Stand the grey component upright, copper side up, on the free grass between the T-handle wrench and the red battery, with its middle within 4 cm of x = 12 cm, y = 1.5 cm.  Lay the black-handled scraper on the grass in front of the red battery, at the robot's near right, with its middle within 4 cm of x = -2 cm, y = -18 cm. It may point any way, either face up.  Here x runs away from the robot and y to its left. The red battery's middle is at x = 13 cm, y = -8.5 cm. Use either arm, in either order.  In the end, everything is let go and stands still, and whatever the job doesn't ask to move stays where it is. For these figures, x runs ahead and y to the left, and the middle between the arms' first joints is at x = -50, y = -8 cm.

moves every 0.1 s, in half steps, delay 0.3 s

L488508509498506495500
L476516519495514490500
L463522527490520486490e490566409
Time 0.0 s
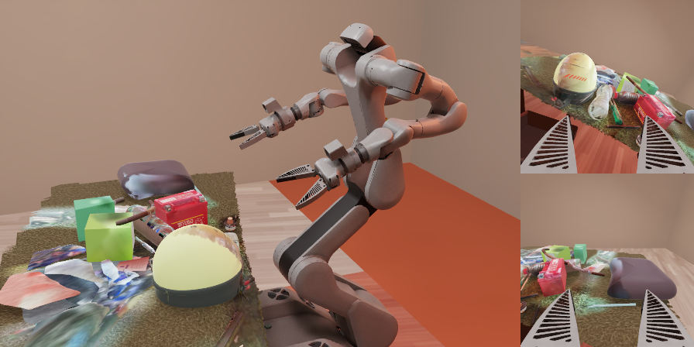C520 R474656762412536468466501594119e634614797 L518661644412539472458468585119e667615709

L452526532489524483490e474584389
L447528540490530481489
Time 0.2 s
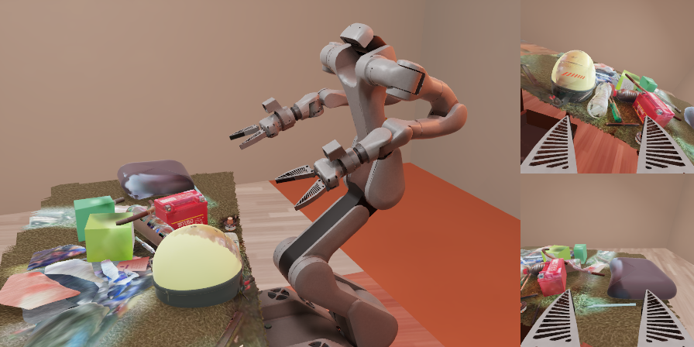C520 R474656762412536468466501594119e634614797 L517662645413541474460470587119e667618707

L444524537490530481494
L443522535487528483490
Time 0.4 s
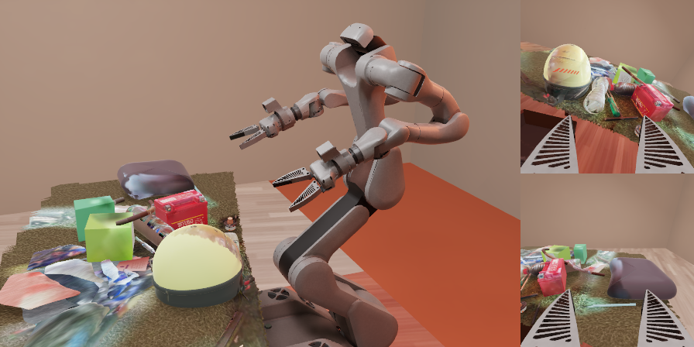C520 R474656762412536468466501594119e634614797 L514666648414546479465475590111e665624698

L443520535487528483493
L445524533488528481490
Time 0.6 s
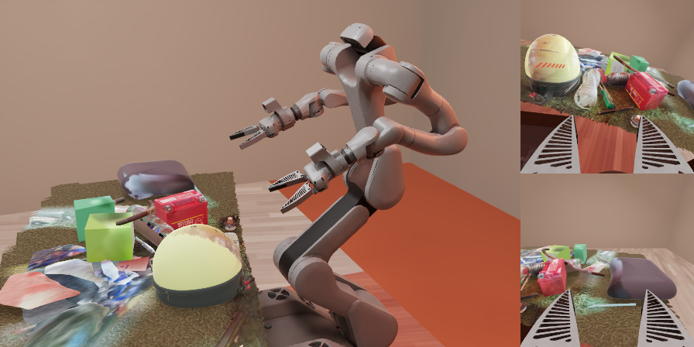C520 R474656762412536468466501594119e634614797 L509670653416552487473480594104e659634688

L443524533489528483494
L447530523487526478490e388474291
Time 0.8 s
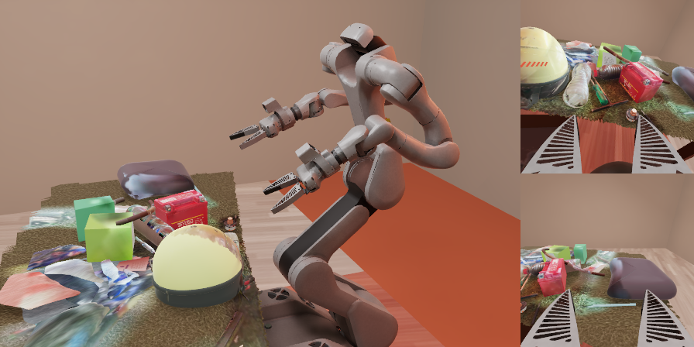C520 R474656762412536468466501594119e634614797 L504673657419558493481485597097e650642677

L445536523484530473493e360450283
L441544523481534470490e327436290
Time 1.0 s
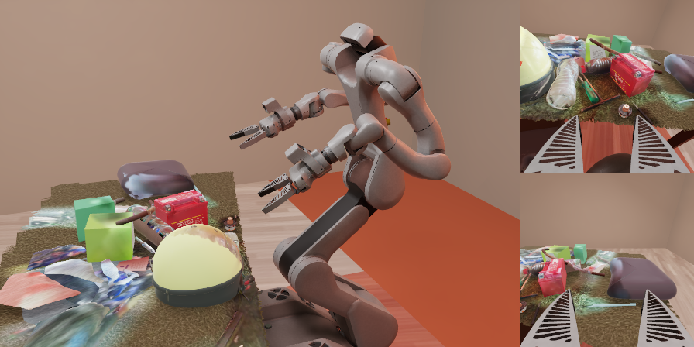C520 R474656762412536468466501594119e634614797 L499676662421561500490488599090e641647666

L437546515477536468494e306422308
L434542500475534470491e305414344
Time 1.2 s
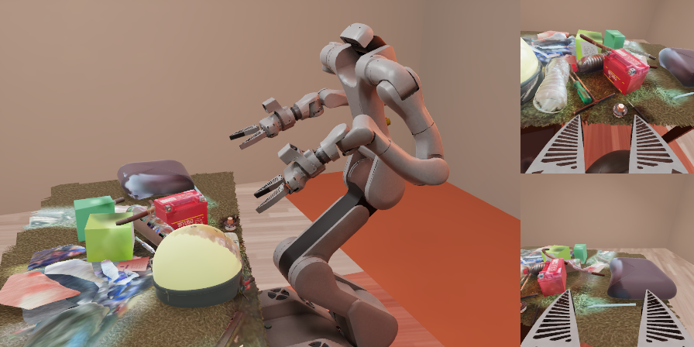C520 R474656762412536468466501594119e634614797 L495678666424564504496489599083e634646654

L434532482475528474494e321416388
L439504467481514489500
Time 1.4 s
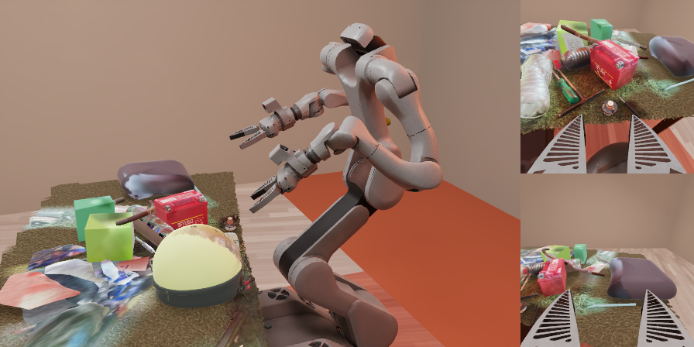C520 R474656762412536468466501594119e634614797 L492682673430570511506491599076e622643640

L455492484491508497500
L480496497496506499500e469472480
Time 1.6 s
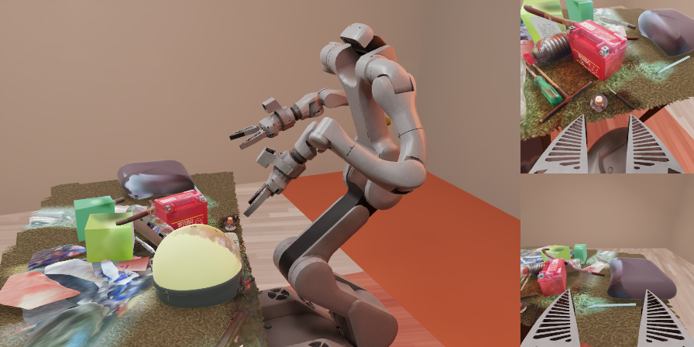C520 R474656762412536468466501594119e634614797 L488689677440579515519495598070e605636627

L492496499e489478483
L496496494
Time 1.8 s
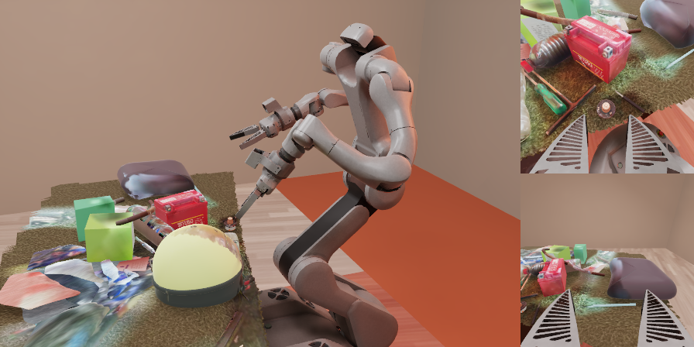C520 R474656762412536468466501594119e634614797 L482689674444582513523500597068e594631622

hold
hold
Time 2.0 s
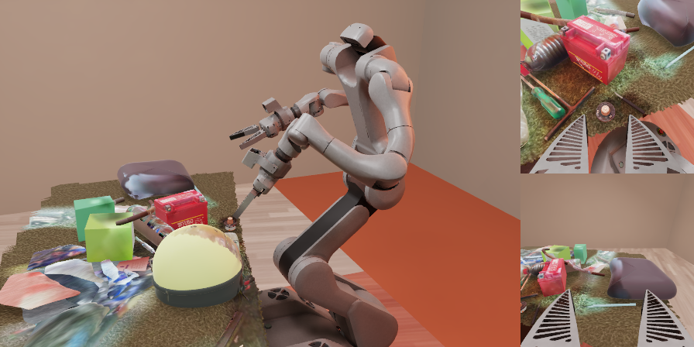C520 R474656762412536468466501594119e634614797 L481689674445582514525500597068e592629620

hold
hold
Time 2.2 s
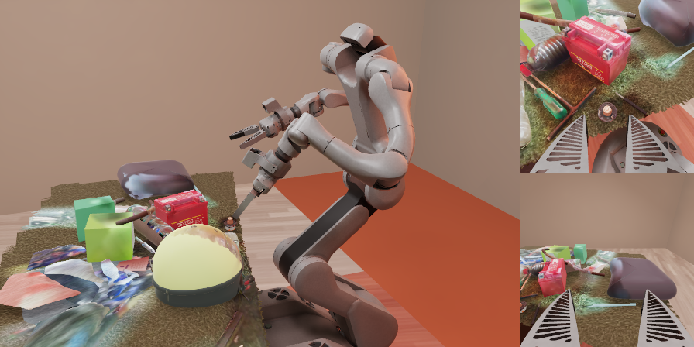C520 R474656762412536468466501594119e634614797 L481689674444582513525501597068e592628620

hold
L491512501
L483526505
L477540511501500498494e482490496
L474546512501500498494e478482490
L469530493499498502495
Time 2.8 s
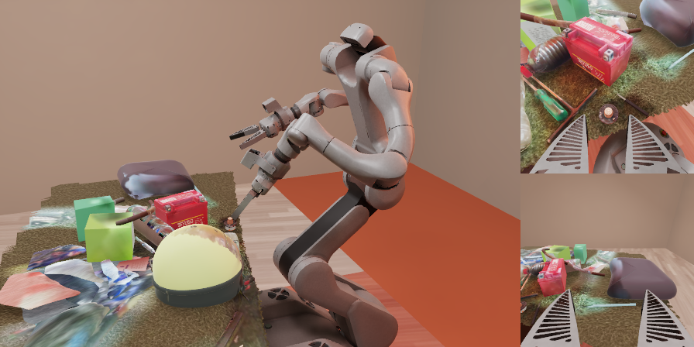C520 R474656762412536468466501594119e634614797 L479691674444582513525502597068e590629620

L477524498
L487520502e485478488
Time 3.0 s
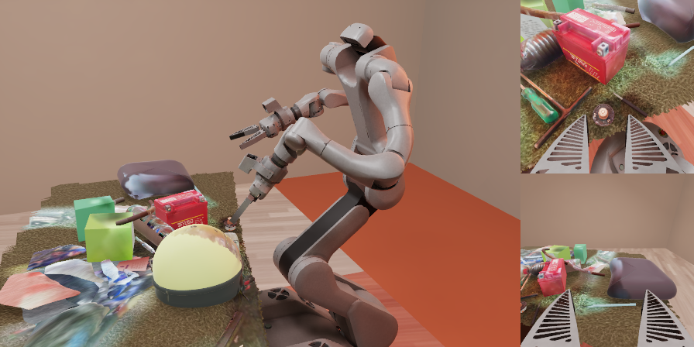C520 R474656762412536468466501594119e634614797 L478695676445582514525501597064e589628620

L490514505e483472483
L489500490500498500472
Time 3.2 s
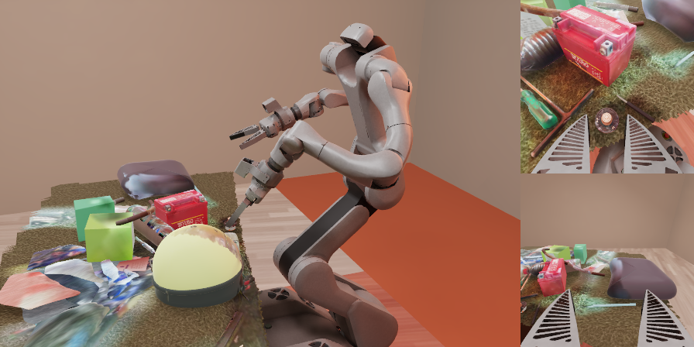C520 R474656762412536468466501594119e634614797 L475698676444582513525501597061e587627619

L496498494500498500472
L500500500500500500490
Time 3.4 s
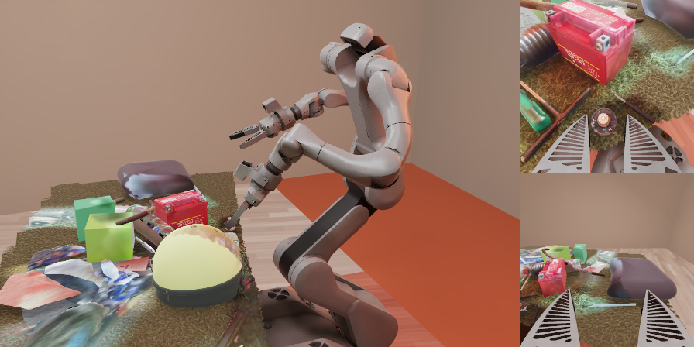C520 R474656762412536468466501594119e634614797 L474701677445582514525501597061e586626619

L502500501500500500491
L502500501500500500491
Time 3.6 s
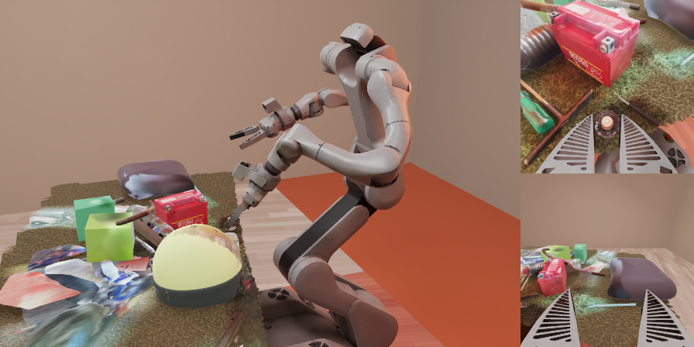C520 R474656762412536468466501594119e634614797 L473701676444582513525501597043e585624618

L502500501500500500491
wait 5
L500488500
L500474500
L488458493
L475448487e470452478
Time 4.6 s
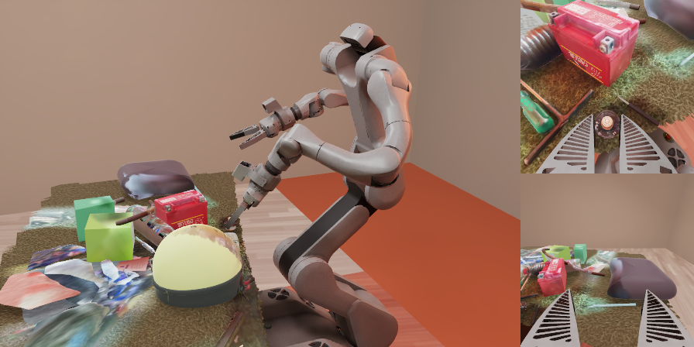C520 R474656762412536468466501594119e634614797 L473700676444582513525501597043e585624617

L446464466e458444476
L415476435
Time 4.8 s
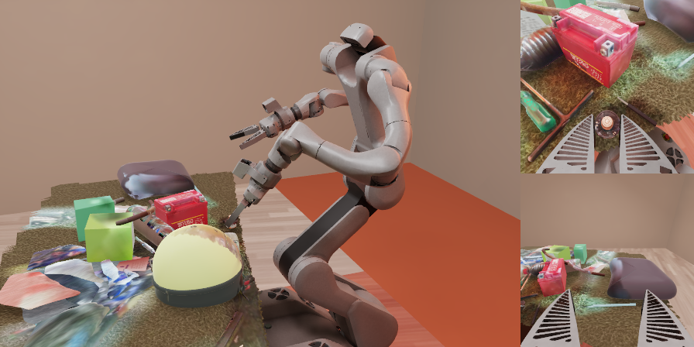C520 R474656762412536468466501594119e634614797 L473698676445582513525501597043e584623617

L407486434
L412490445
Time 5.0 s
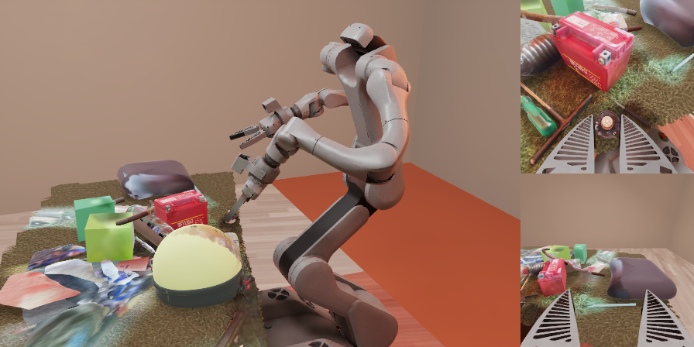C520 R474656762412536468466501594119e634614797 L471694676445583514526500597043e581619615

L415492448e443456499
L416492450e442452500
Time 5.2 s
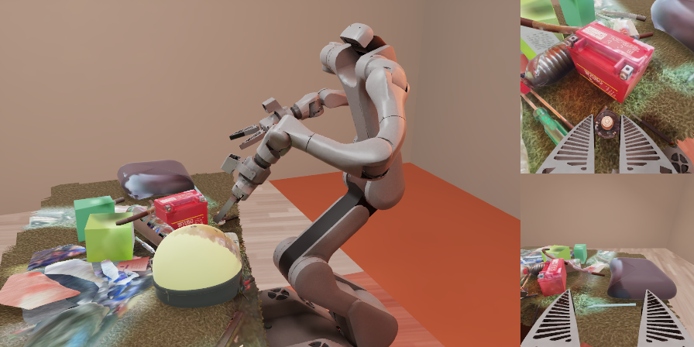C520 R474656762412536468466501594119e634614797 L463693669445582513525501597043e577615614

L429500455
L451518472
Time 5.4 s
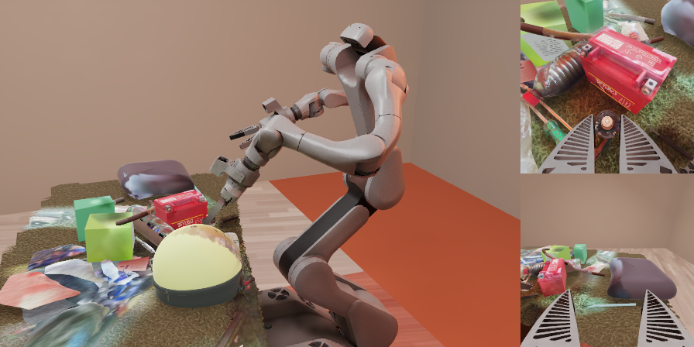C520 R474656762412536468466501594119e634614797 L453694663446583514525501597043e570611615

L479530492
L490526498
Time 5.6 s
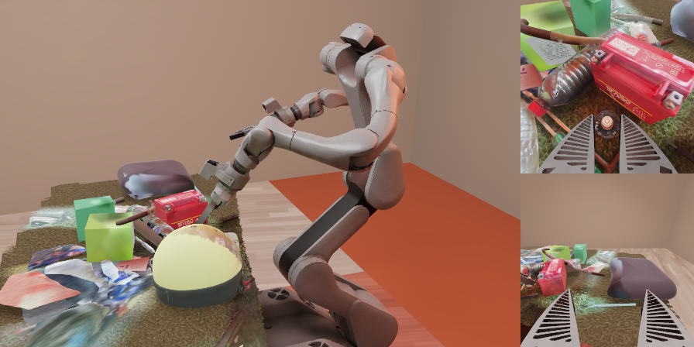C520 R474656762412536468466501594119e634614797 L447694658445582513525501597043e567608615

L497520503
L501516503
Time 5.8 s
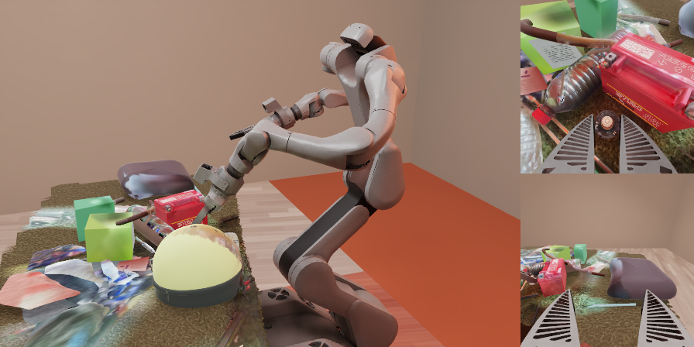C520 R474656762412536468466501594119e634614797 L443697656444582513524502597043e565608616

L501508503
L501504503
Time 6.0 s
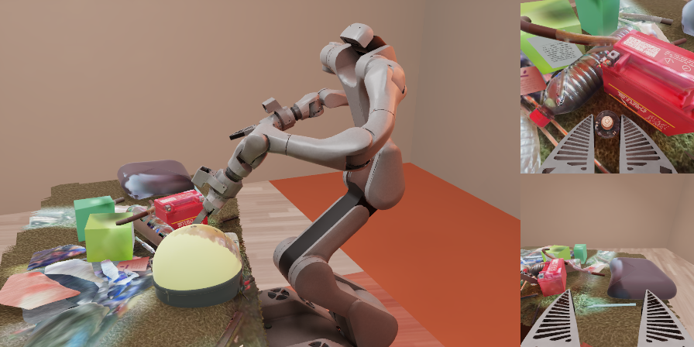C520 R474656762412536468466501594119e634614797 L443699656444582513524502597043e564608616

hold
hold
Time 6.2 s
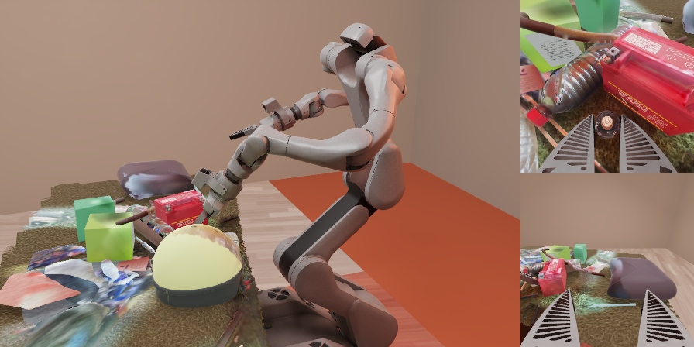C520 R474656762412536468466501594119e634614797 L443700656444582513524501597043e564609616

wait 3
R500506481501492498500 L500502500500500500523
R501514462504484495500 L500500500500500500523
R500522436505472493485 L507490498500500500515
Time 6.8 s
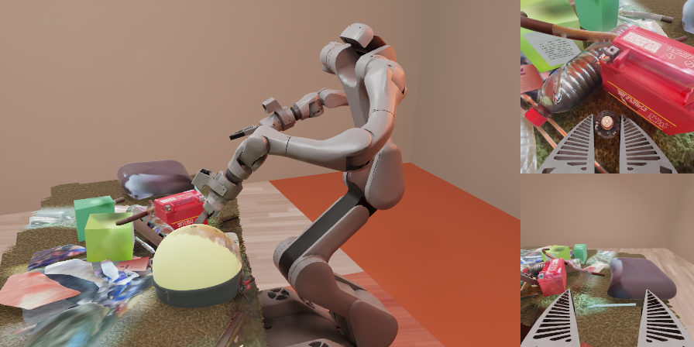C520 R474656762412536468466501594119e634614798 L443700656444582513525501597043e564609616

R498524418505462491485 L514480497
R497526409507458492484 L528462489
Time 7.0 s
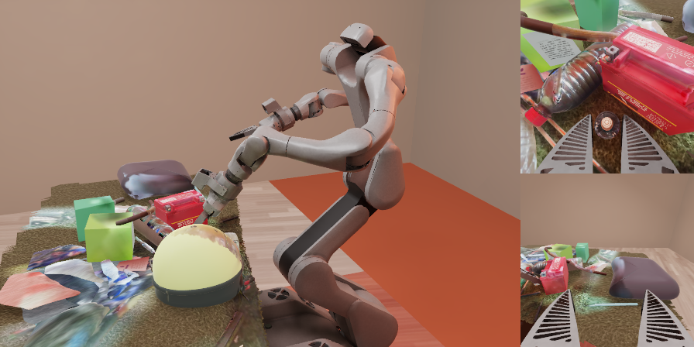C520 R474657759414538466463501593119e633616799 L443700656444582513525501597056e564609616

R494526404507458492491 L539450486
R494528404507458492485 L552446480
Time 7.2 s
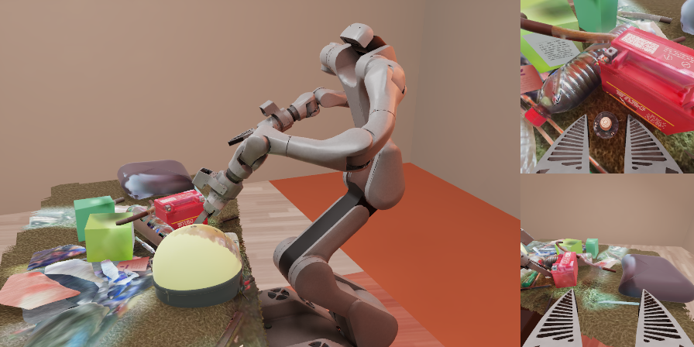C520 R475660753420541457453501588106e628623803 L443699657444582513525501597064e565608616

R493526408507458492490 L564446476e553456466
R492528406516472486484 L574454472e564448466
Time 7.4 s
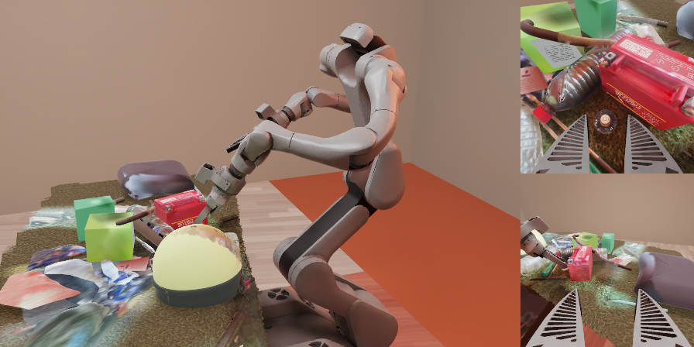C520 R476665741431547444437501578092e614635809 L447693656444582514525501597064e569607613

R491530401525486484489 L572450460
R486524399520488490482 L566462464
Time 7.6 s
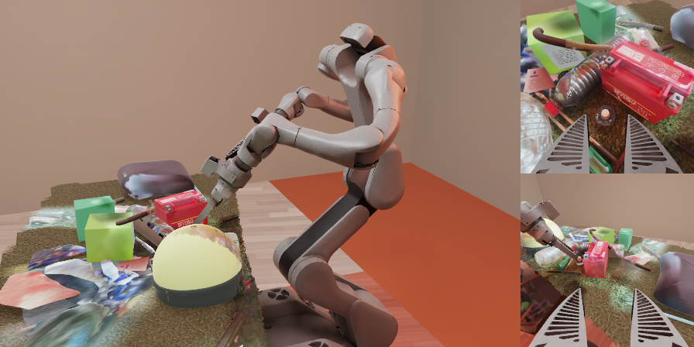C520 R476668733439550438429502570084e604642812 L452689655444582514525500597064e572604611

R478502443517494493488 L540486476
R483514447526498488500e251474523 L537488481
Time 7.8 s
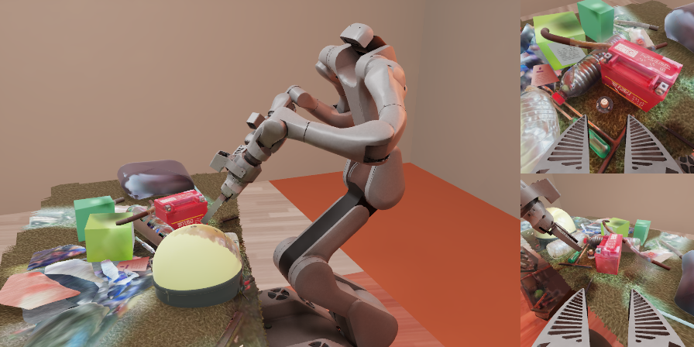C520 R477673723449558436423503564072e588649812 L459683653444582514525500597064e579599608

R486536433535496481489e230462487 L532484488
R486558416544494473488e164394512 L530488488
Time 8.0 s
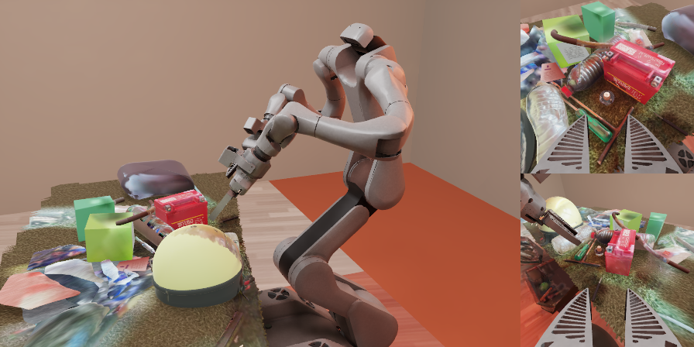C520 R477675713453562437421502561058e572654809 L465680650444582514525501597064e585596606

R469580427536496483495e232410522 L517494495
R439612467530506494500e318426534 L506498500
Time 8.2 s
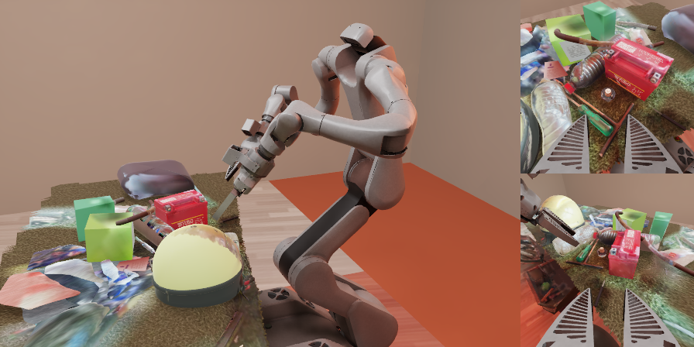C520 R477676708455563437420503560052e561654810 L468679649444582513525502597064e588593605

R410614514522516504500e408446541
R422572514503512510500e487476536
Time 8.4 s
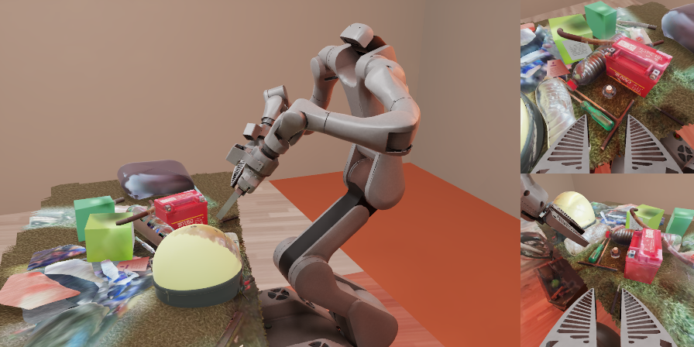C520 R482678695463566435416506554043e548652810 L470678648444582513525502597064e590592605

R473540499496504505500
R498534499
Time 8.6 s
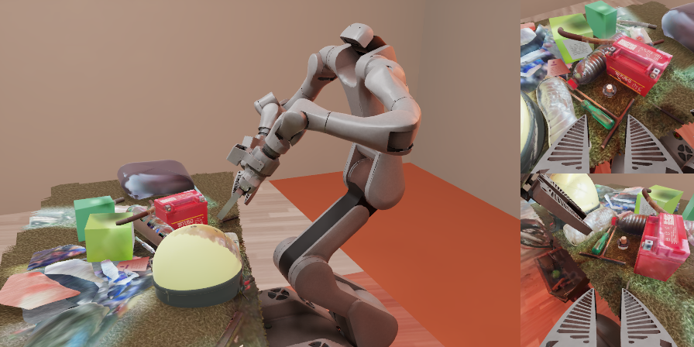C520 R478690692464573442417503555043e534647813 L470678648444582513525502597064e591591605

R499524497
R499518497
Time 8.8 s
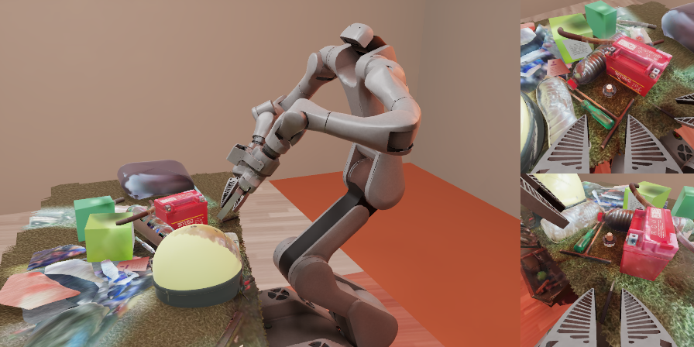C520 R472697693459571443419500558043e533645816 L471678648444582513525502597064e591591605

R501510498
R501504498
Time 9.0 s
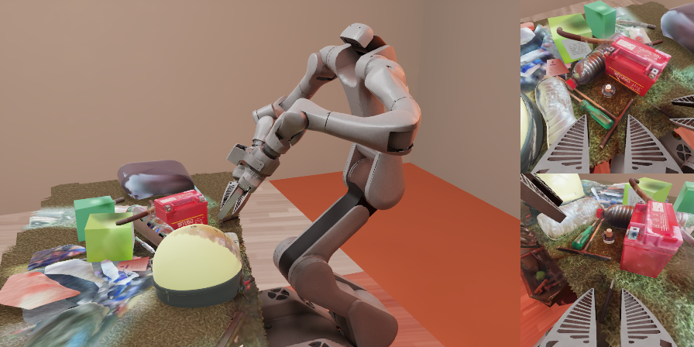C520 R471699693459571443419500558043e533645816 L471678648444582513525501597064e591591605

hold
hold
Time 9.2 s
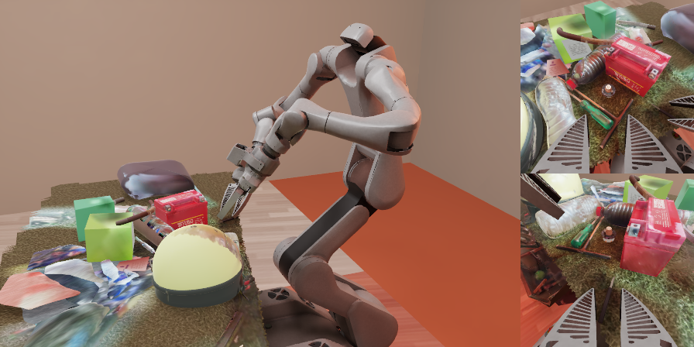C520 R471700693459571443419500558043e534645816 L471678648444582513525501597064e591591605

hold
R502506501499500502496
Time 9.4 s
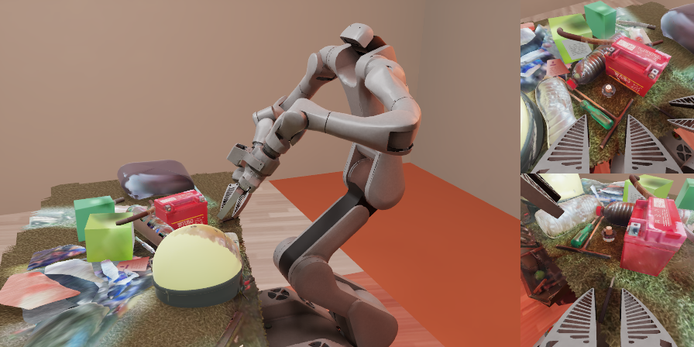C520 R471700692459571443419500558043e534645816 L471678648444582513525501597064e591591605

R504508501
R506512502
R504510501
R503510503501500498491
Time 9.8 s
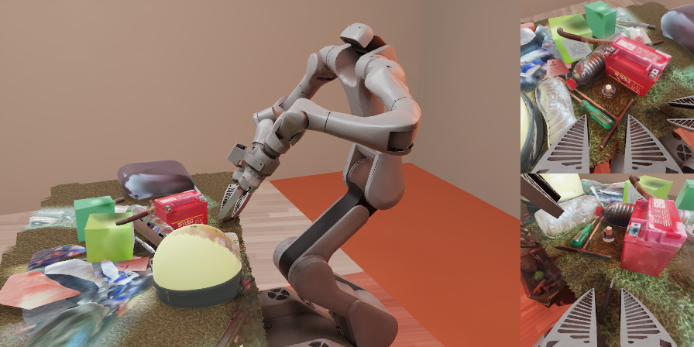C520 R471701692459571443419500559040e534645817 L471678648444582513525501597064e591591605

R501512503501500498491
R502508501
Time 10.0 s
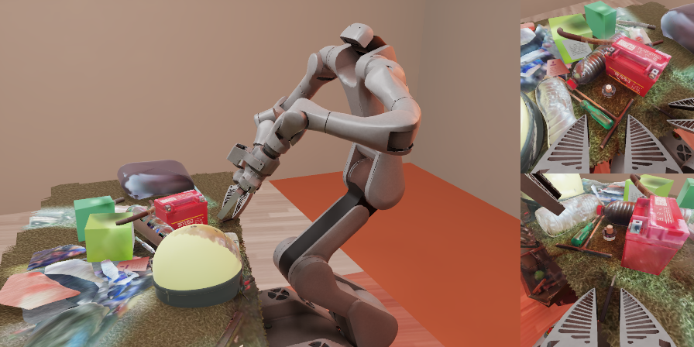C520 R472702692459571443419500558038e535645817 L471678648444582513525501597064e591591605

hold
hold
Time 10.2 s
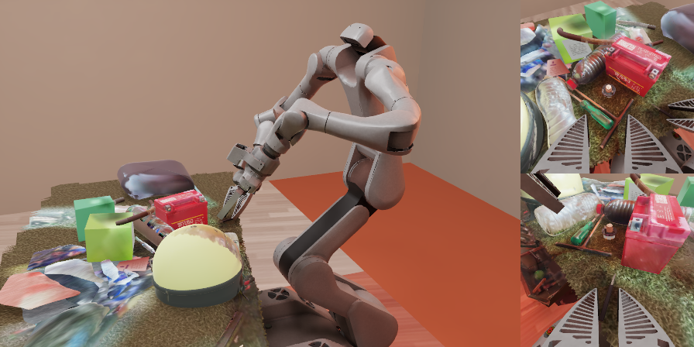C520 R472703693459571443419500558031e535645817 L471678648444582513525501597064e591591605

hold
R499500502500500500478
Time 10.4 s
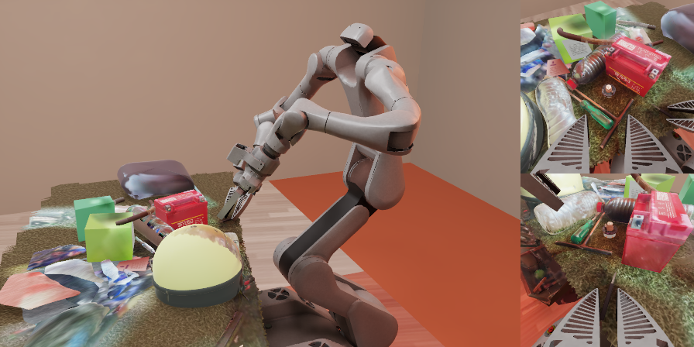C520 R472703693459571443419500558029e535645817 L471678648444582513525501597064e591591605

R499500502500500500478
R500500500500500500494
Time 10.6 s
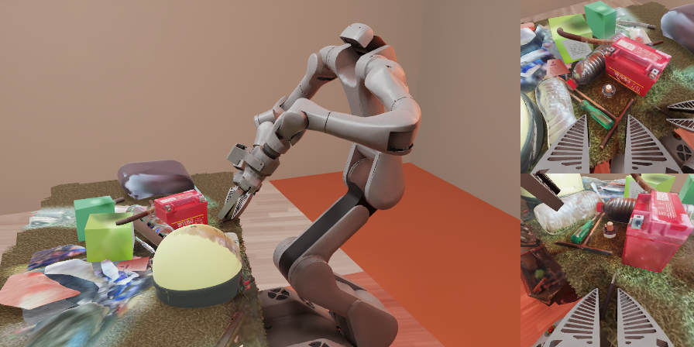C520 R472703693459571443419500558029e535645817 L471678648444582513525501597064e591591605

hold
hold
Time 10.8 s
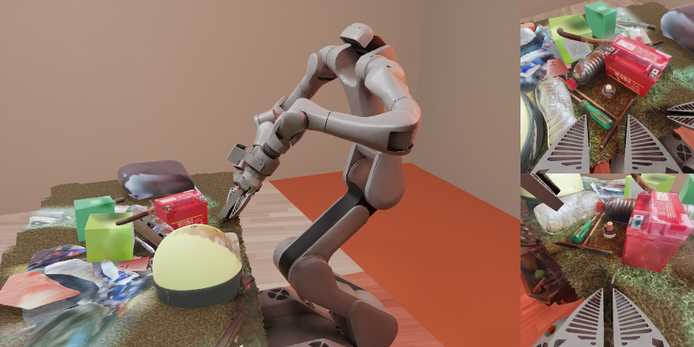C520 R472703693459571443419500558007e535645817 L471678648444582513525501597064e591591605

hold
R500500500500500500506
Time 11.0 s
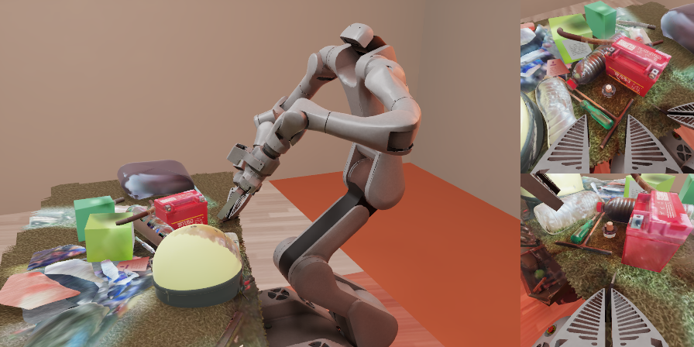C520 R472703693459571443419500558007e535645817 L471678648444582513525501597064e591591605

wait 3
R500486500
R500472500
R489468524
R476468549
R471488575
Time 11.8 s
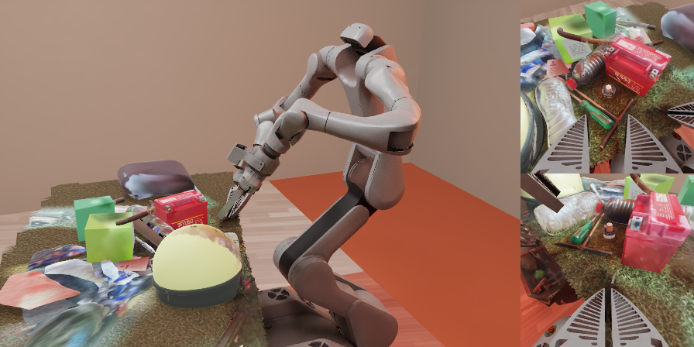C520 R472701693459571443419500559007e534645818 L471678648444582513525501597064e591591605

R467500586
R469512585
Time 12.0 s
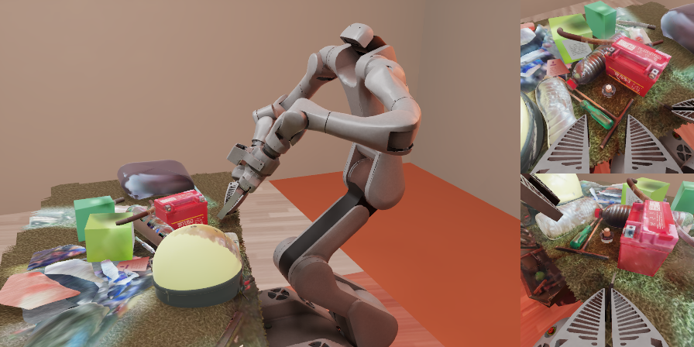C520 R470698696459571443419500559007e534643820 L471678648444582513525501597064e591591605

R473518575
R483528547e520482528
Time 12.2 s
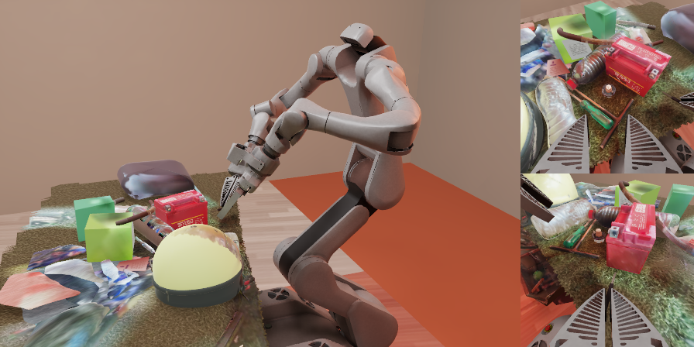C520 R466696703459570442419501558007e533638826 L471678648444582513525501597064e591591605

R492536521e521506506
R503528503
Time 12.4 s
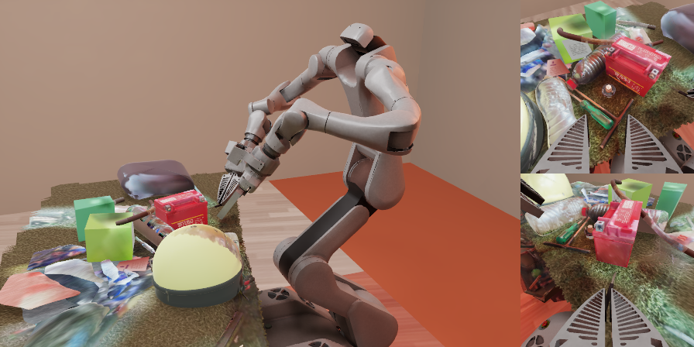C520 R463697710459571442419501558007e534633833 L471678648444582513525501597064e591591605

R503514499
R500506500
